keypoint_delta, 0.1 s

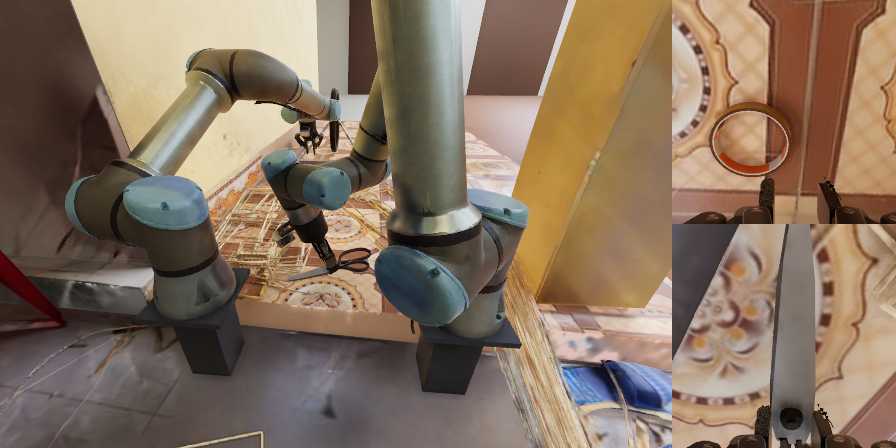R -16 462 593, 32 94 13, -40 1 91, 26. L -121 368 1358, 3 93 36, -100 0 8, 28. Camera 531, 0 50 87, 100 0 0

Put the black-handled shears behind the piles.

R509437520489500527509500480 L500500500496500500505500500
